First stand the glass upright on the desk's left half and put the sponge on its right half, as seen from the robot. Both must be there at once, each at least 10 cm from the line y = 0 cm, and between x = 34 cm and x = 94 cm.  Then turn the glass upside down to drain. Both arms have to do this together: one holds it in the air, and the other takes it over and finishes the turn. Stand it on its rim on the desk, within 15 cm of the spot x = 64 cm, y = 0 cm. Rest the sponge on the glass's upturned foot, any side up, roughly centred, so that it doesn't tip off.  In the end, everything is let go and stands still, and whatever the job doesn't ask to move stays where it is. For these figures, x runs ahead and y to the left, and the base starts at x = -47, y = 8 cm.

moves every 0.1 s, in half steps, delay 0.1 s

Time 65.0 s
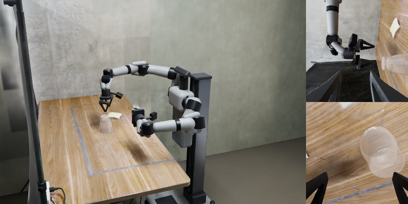C520 R420677705502600503489503401088e481620764 L468658650466493594500600507040e557660612

R507490562
R509494569
R508498571496504499500
R509498569
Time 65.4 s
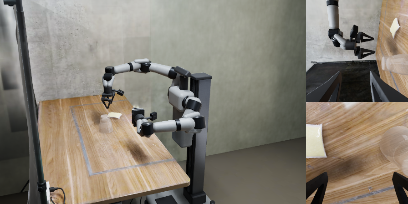C520 R421676719501600502489502401088e486617772 L468658650466493594500600507040e557660612

R509496569e531486531
R509498567e529486526
R506494566
R505494568497504503500
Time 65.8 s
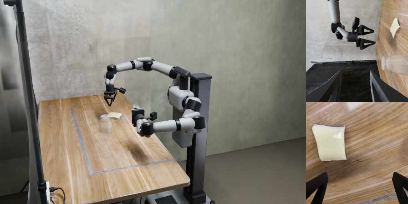C520 R423676733502600502488502401088e491616779 L468658650466493594500600507040e557660612

R506500570
R508524560
R506542547
R509550539
